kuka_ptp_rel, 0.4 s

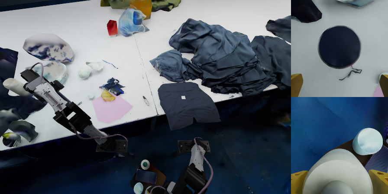R joints 142 136 51 27 13 19, -309 5 -136, -28 50 -82, 87 49 0, 70. L joints 52 105 108 -59 1 0, 283 647 247, 34 44 -83, 79 -61 0, 90. Camera -122 35 905, 49 2 -87, 1 -100 -2

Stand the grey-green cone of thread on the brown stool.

R: PTP_REL {A1 -0.49, A2 2.24, A3 2.45, A4 -0.01, A5 -0.72, A6 -1.04}
R: GRIP(29.5)
L: PTP_REL {A1 0.02, A2 -0.05, A3 -0.06, A4 -0.25, A5 -0.21, A6 -0.15}
L: GRIP(90.6)
